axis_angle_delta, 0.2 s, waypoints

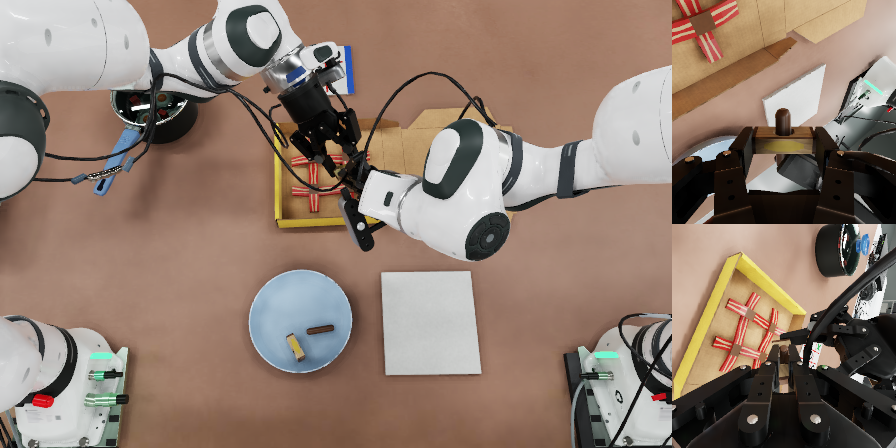R 313 6 185, 57 49 -66, 57 34 75, 12. L 338 10 176, -58 -49 -66, -3 -79 61, 52. Camera -108 16 1032, 36 1 -93, 0 -100 -1

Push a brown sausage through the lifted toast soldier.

right rotation: -0.61 -0.60 -0.52 0.8; gripper: 3.6
left position: 0.1 0.1 0.1; rotation: -0.06 0.51 -0.86 0.2; gripper: 1.2
